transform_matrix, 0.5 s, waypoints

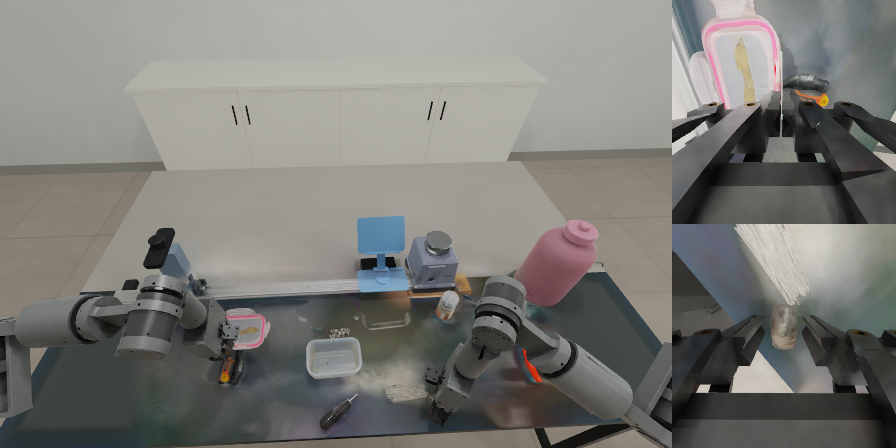R 323 -227 23, 1 1 -100, 87 -50 0, 43. L 426 256 78, 17 1 -99, -98 -5 -17, 2. Base. Camera 107 1 818, 70 0 -72, -1 -100 0
right matrix: 0.495 0.869 0.010 0.323 0.869 -0.495 0.012 -0.227 0.015 0.003 -1.000 0.023; gripper: 0.043
left matrix: 0.052 -0.984 0.169 0.426 -0.999 -0.052 0.009 0.256 0.000 -0.169 -0.986 0.078; gripper: 0.002
base: 0.000 0.000 0.000

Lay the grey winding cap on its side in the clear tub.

right matrix: 0.495 0.869 0.010 0.322 0.869 -0.495 0.012 -0.228 0.015 0.003 -1.000 0.016; gripper: 0.029
left matrix: 0.052 -0.984 0.169 0.426 -0.999 -0.051 0.009 0.256 0.000 -0.169 -0.986 0.078; gripper: 0.000
